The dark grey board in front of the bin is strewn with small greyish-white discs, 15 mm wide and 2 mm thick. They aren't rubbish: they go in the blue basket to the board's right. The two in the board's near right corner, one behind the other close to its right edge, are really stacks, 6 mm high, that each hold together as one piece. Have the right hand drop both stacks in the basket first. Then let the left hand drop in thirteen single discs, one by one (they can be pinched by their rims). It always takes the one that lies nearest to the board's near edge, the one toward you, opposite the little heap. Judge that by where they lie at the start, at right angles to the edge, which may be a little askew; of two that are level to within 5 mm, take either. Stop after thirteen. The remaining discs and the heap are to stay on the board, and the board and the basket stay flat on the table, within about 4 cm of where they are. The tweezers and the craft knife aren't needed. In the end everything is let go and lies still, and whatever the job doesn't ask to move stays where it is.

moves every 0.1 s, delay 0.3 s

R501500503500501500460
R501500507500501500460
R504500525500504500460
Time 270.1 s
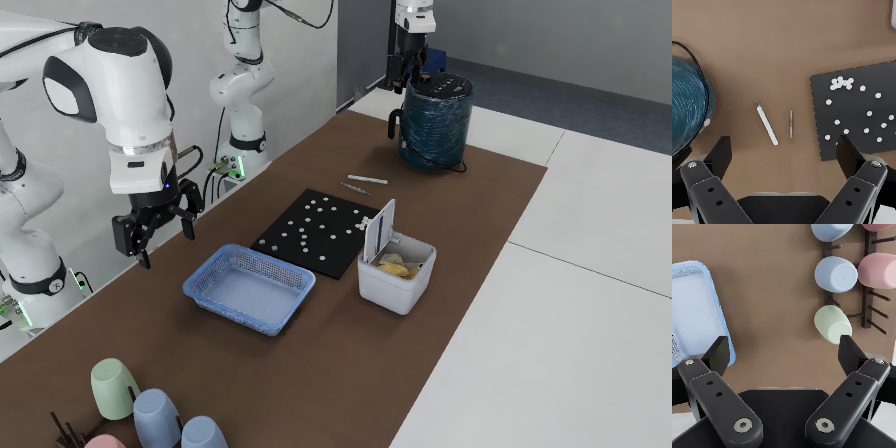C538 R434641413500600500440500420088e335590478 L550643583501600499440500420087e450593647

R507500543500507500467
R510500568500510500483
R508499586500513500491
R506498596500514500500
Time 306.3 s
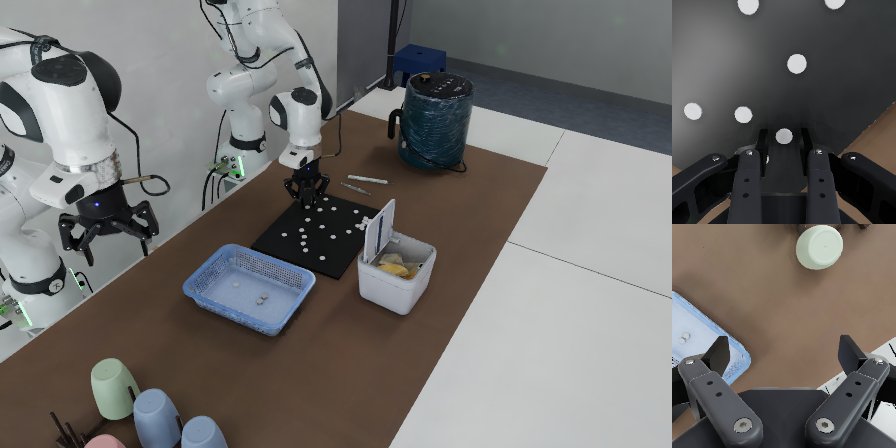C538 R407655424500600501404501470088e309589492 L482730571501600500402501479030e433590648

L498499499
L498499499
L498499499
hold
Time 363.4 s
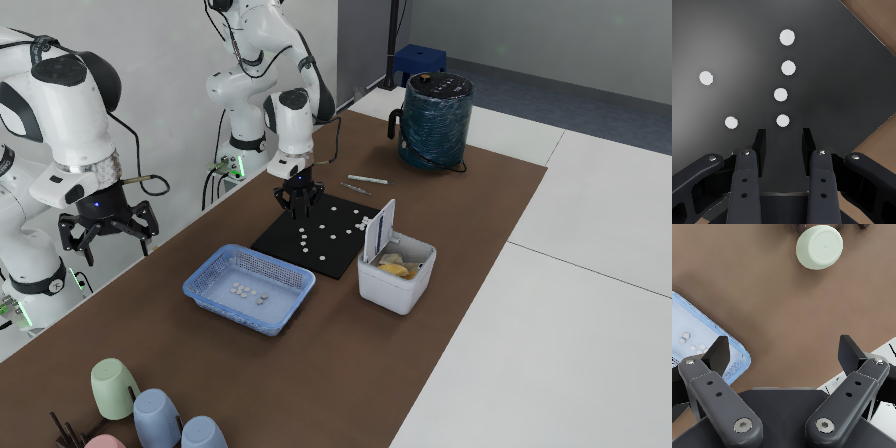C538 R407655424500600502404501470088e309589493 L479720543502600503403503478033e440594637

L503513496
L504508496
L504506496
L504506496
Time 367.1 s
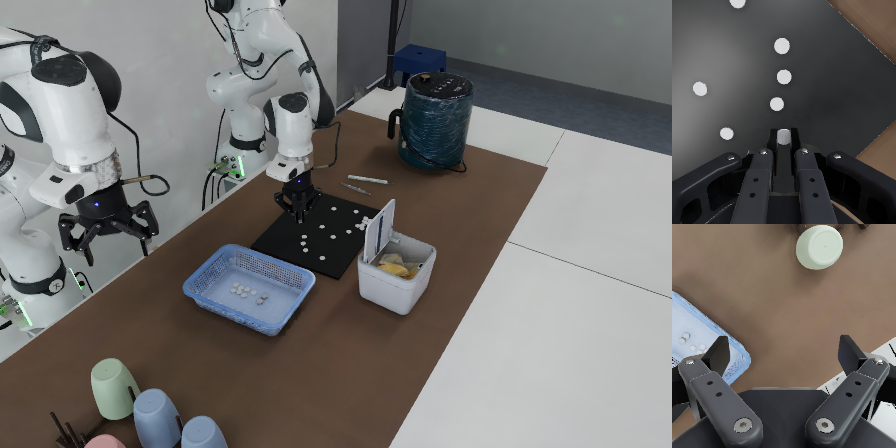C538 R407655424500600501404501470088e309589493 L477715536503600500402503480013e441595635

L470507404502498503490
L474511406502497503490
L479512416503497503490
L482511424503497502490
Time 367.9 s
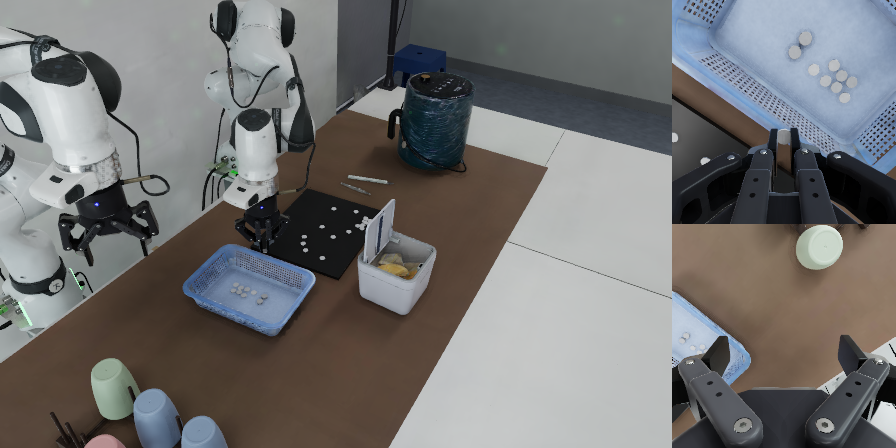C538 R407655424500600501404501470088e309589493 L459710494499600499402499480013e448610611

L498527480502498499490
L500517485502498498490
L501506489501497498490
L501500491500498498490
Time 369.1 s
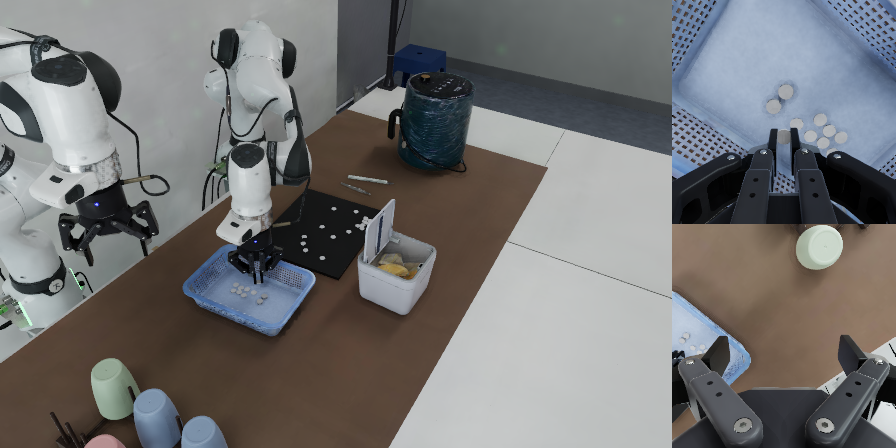C538 R407655424500600501404501470088e309589493 L456722482499600500402499479013e449624599

hold
hold
hold
L499498501
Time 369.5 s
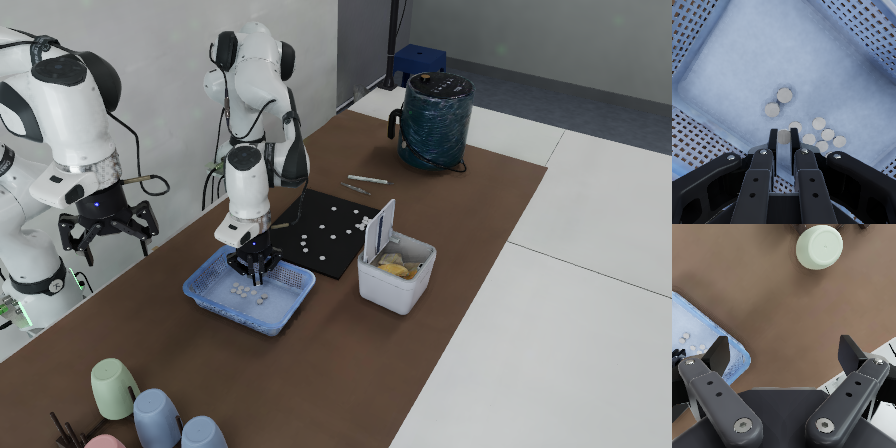C538 R407655424500600501404501470088e309589493 L456723481500600500402500478013e448625598

L499498501
L499499501
L499499501
L499499501
L499495501500500500521
L499492501500500500521
L501479505500500500521
L502466508500500500513
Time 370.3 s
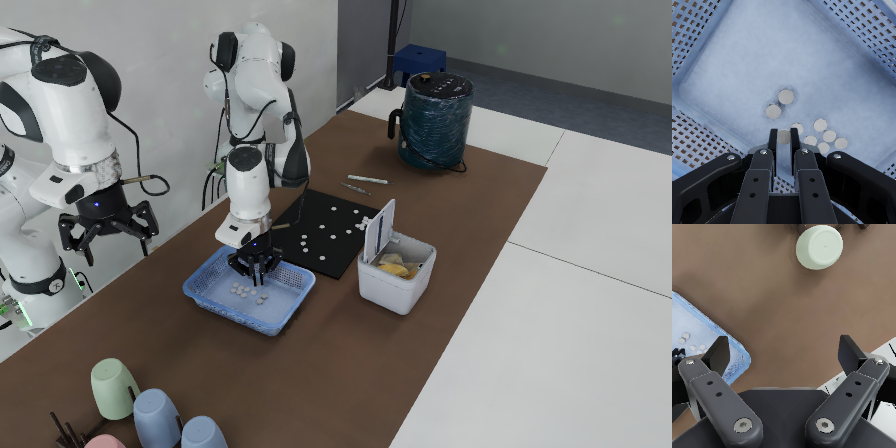C538 R407655424500600501404501470088e309589493 L456723481500600500402500478013e448626598

L509460525
L515459541
L524471565
L530483586
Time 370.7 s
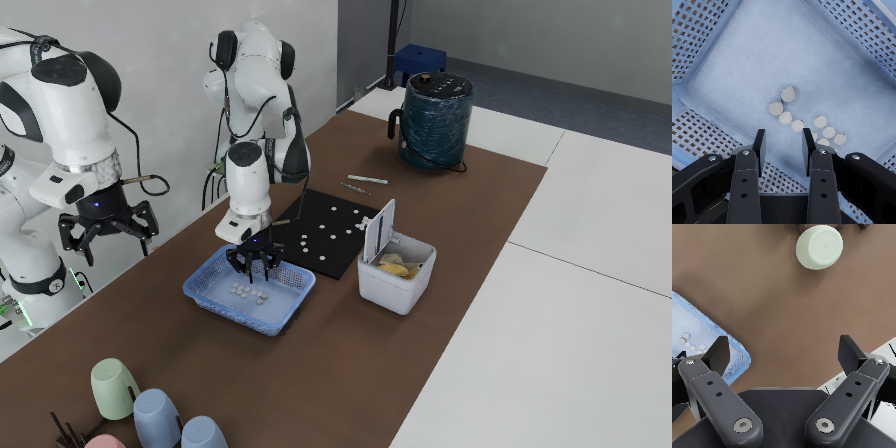C538 R407655424500600501404501470088e309589493 L457717482501600500403501477034e448622600

L531494597500501503500
L531499602
L526502597
L522502591
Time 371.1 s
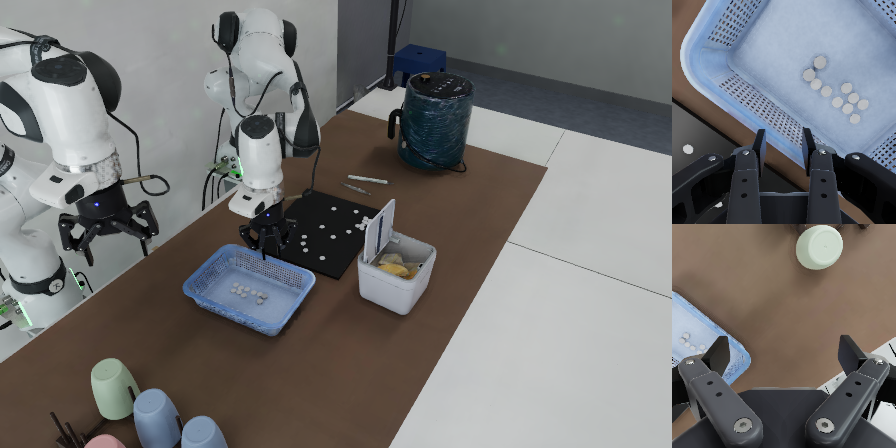C538 R407655424500600501404501470088e309589493 L466710494502600501403502477034e449613609

L517508578
L514515567
L510530553
L507543542
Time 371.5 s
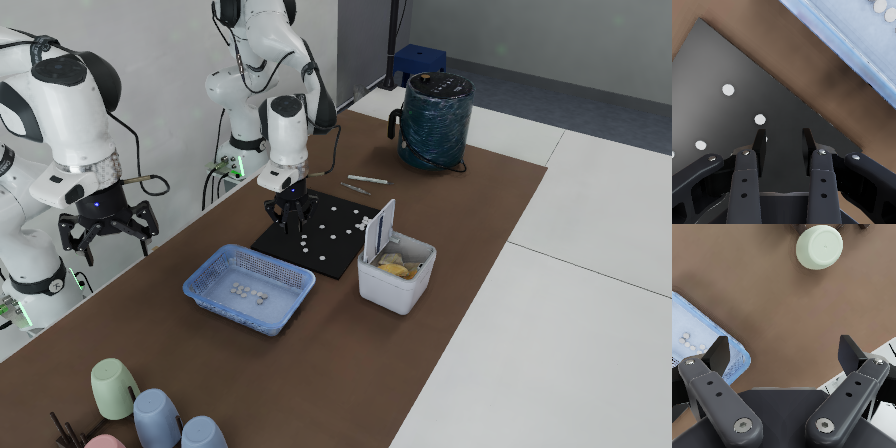C538 R407655424500600501404501470088e309589493 L477710518501600502403501478034e447601625

L503549530497500501500
L501549521
L500538513
L501528507
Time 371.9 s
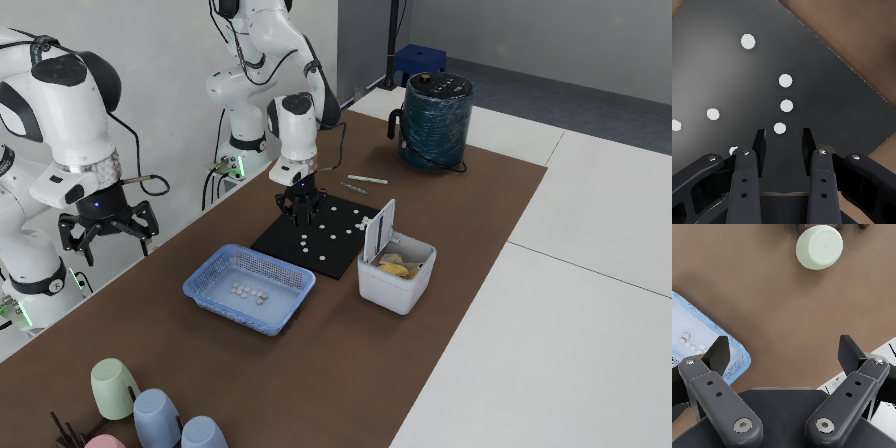C538 R407655424500600501404501470088e309589493 L481718532501600502402502478034e445597631

L503517504
L504510503
L504507503
L504506503
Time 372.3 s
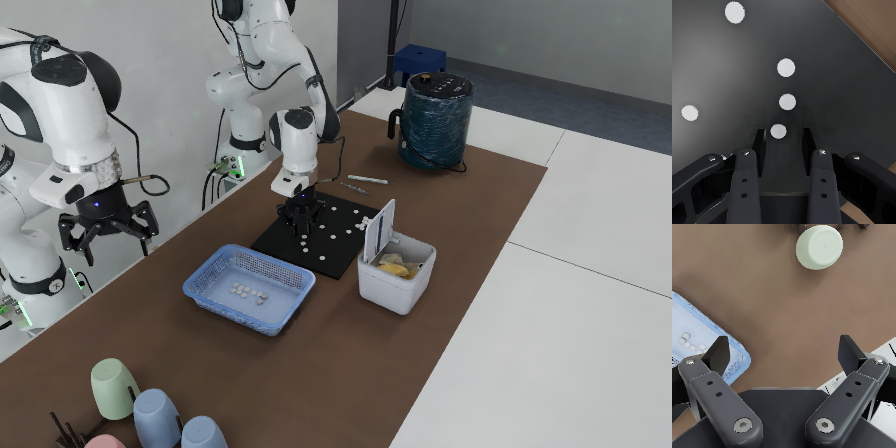C538 R407655424500600501404501470088e309589493 L480729536500600501403500478034e447598630

L504506503
L504506504
L504506504
L504506504
L503506504
L502504503
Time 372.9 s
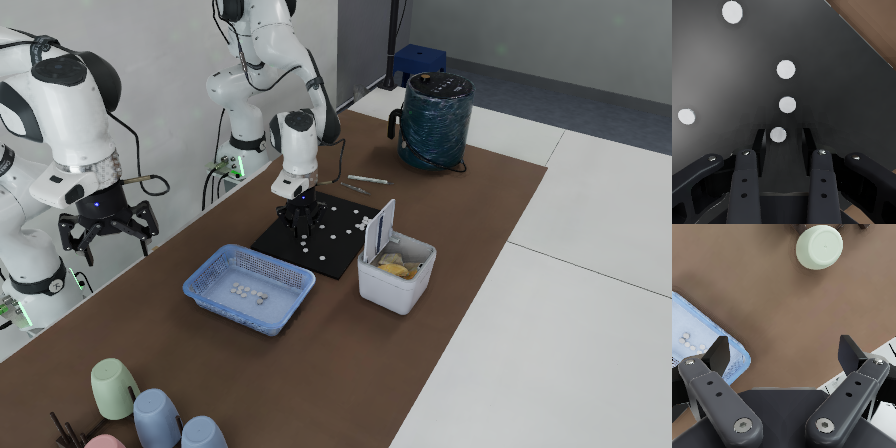C538 R407655424500600501404501470088e309589493 L480729535500600501402500478034e448598629

L501502502
hold
hold
hold
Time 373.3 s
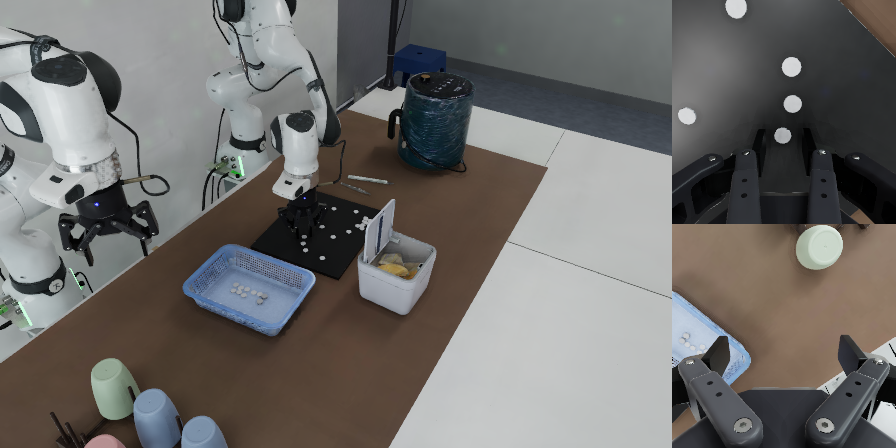C538 R407655424500600501404501470088e309589493 L481731536500600500402500478034e448598630

L500499500500500501466
L500499500500500501466
L500499500500500501466
L499500501501500501481
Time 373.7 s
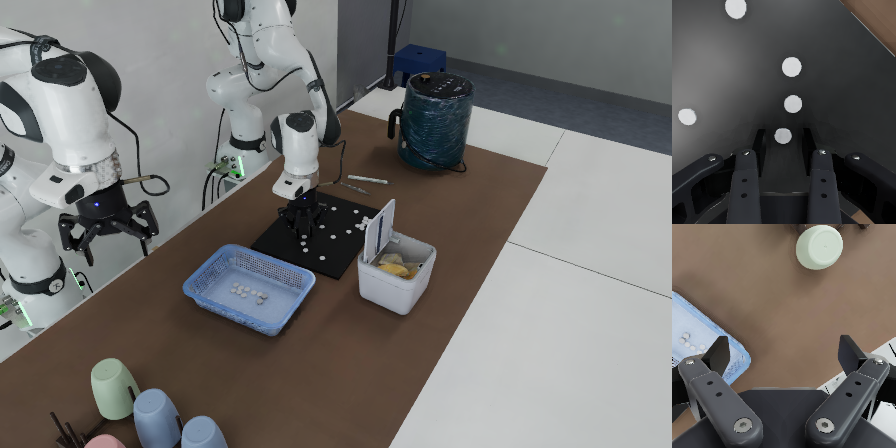C538 R407655424500600501404501470088e309589493 L481731536501600500402500478034e448598630

L499500500501500501487
L498500500501500501487
L498500500501500501487
L498500500
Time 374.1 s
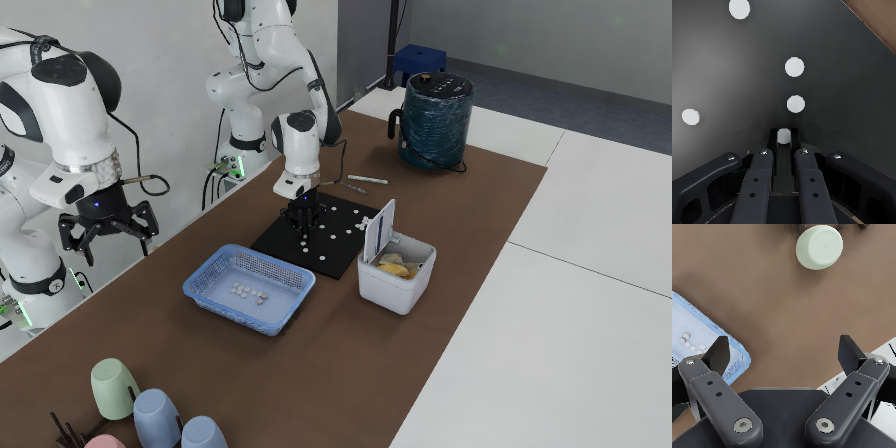C538 R407655424500600501404501470088e309589493 L482731536501600500402501478013e448598630

L498500500
L498500500
L498500499
L498496499
L499492498
L497475495
L496458492
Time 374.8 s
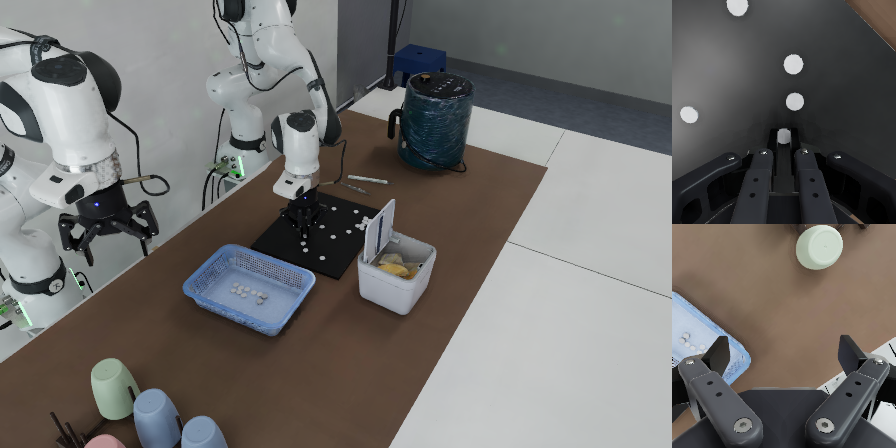C538 R407655424500600501404501470088e309589493 L481731537500600501402500479013e448598630

L486443478
L476432467
L460442450
L449457437498498498490
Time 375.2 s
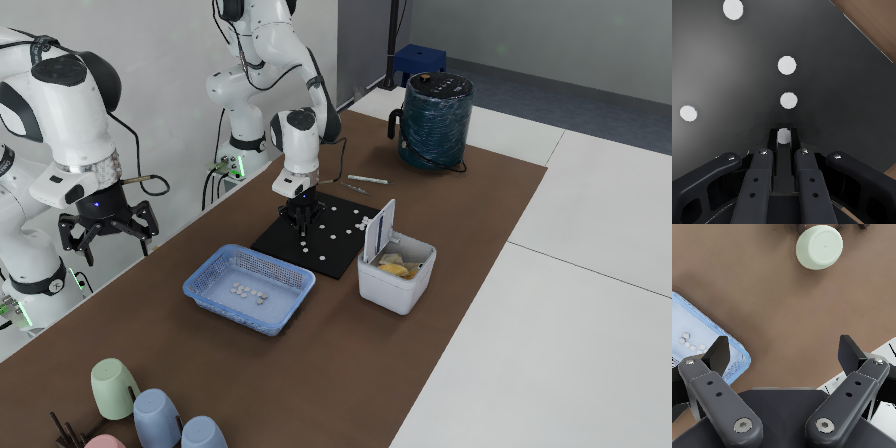C538 R407655424500600501404501470088e309589493 L480727536499600502402499479013e447598630

L442477428498498499490
L442492423
L448503422
L453507421
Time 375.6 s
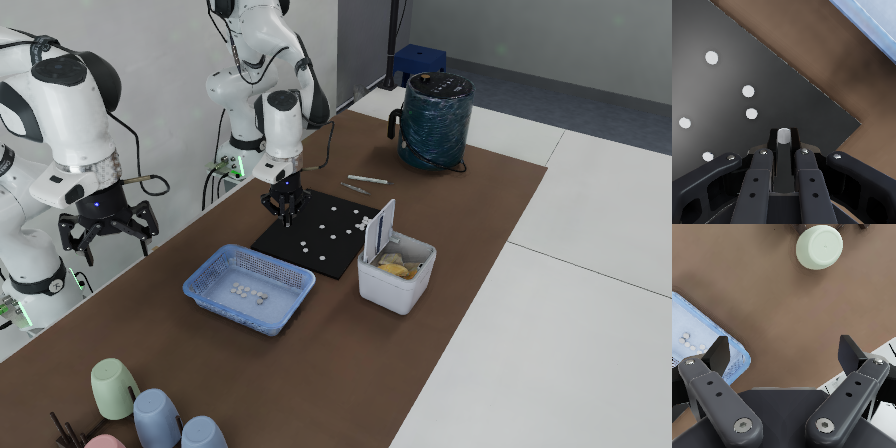C538 R407655424500600501404501470088e309589493 L468710523499600501402499480013e443597629

L459508426
L463507431500497498490
L470513441500497498490
L476519449500497497490
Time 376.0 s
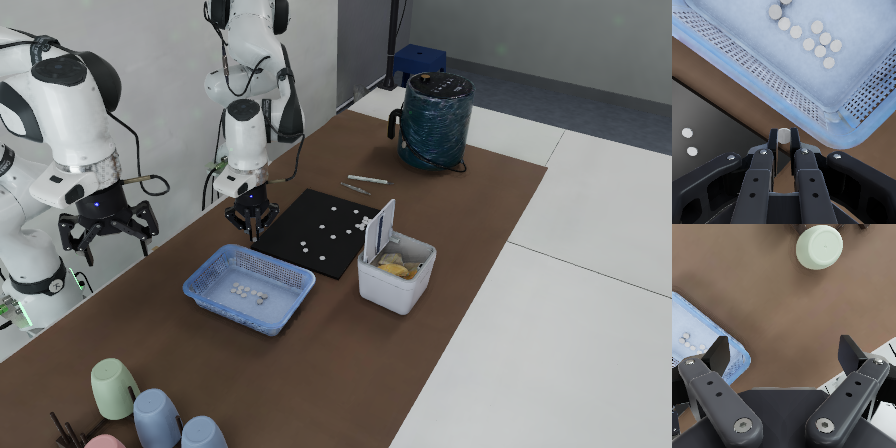C538 R407655424500600501404501470088e309589493 L450709504498600500402498480013e444604618

L484529460499498497490
L490535467499498496490
L495530476499498496490
L498522480498498496490
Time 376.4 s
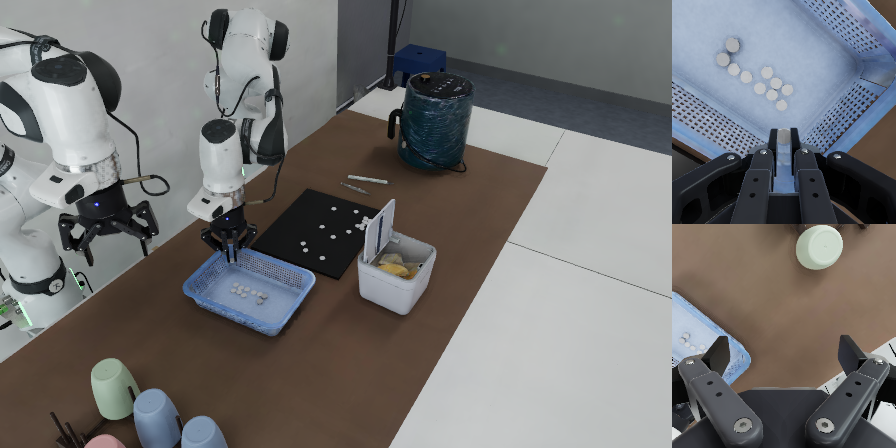C538 R407655424500600501404501470088e309589493 L438714488497600501402497480013e444616604

L500510484497498496490
L502502486497498496490
L503497488497498495490
L503496489497498495490
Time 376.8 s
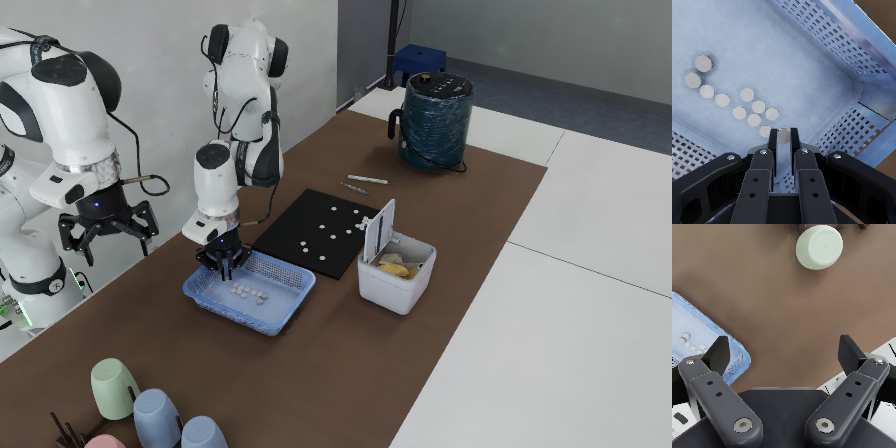C538 R407655424500600501404501470088e309589493 L436724485496600503402497480013e444622599

L502497490497499495490
L502498491497499495490
L500498492497499496490
L500499494498499498490
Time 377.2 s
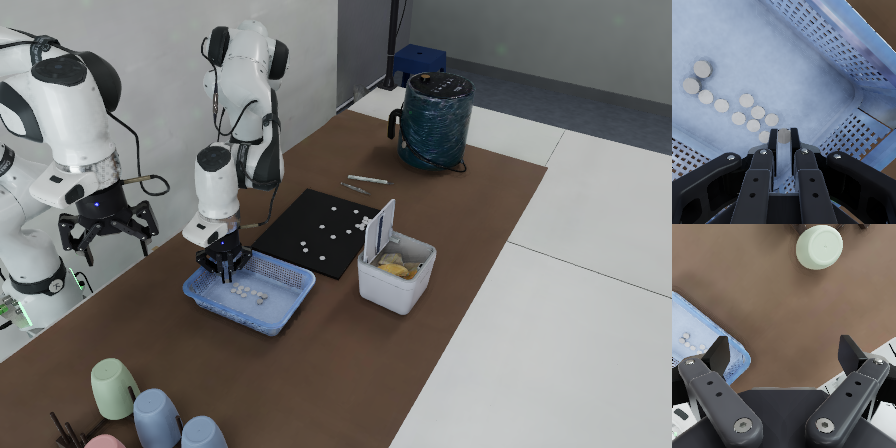C538 R407655424500600501404501470088e309589493 L437723484496600503402497479013e444623598

L501499497
L502499499
L502500500
hold
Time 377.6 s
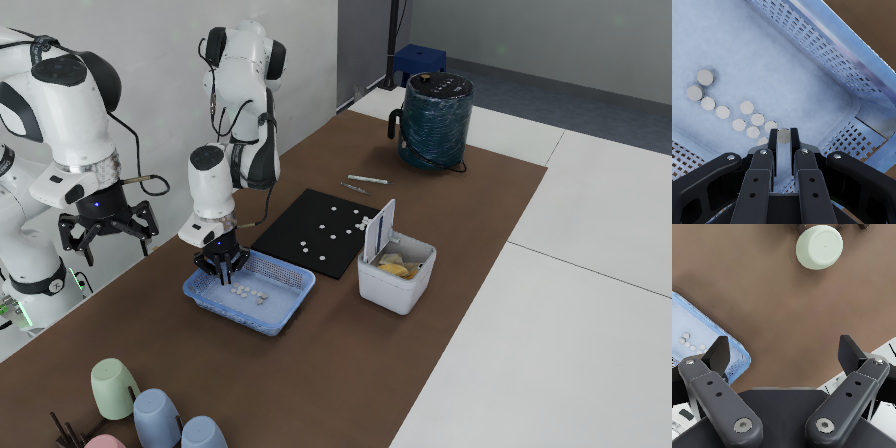C538 R407655424500600501404501470088e309589493 L437723482500600500402500478013e442623598

hold
hold
L500497501500500500521
L500494501500500500521
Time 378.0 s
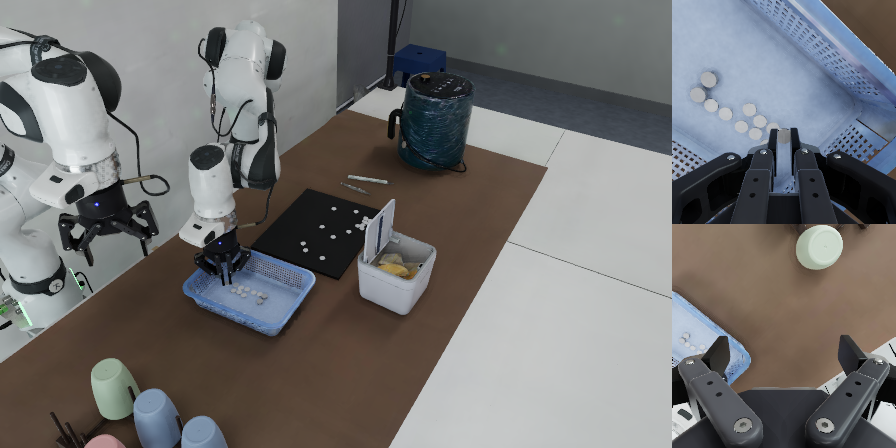C538 R407655424500600501404501470088e309589493 L437723481500600500402500478013e442623598

L502480504500500500521
L504468507500500500513
L516461522
L527458537
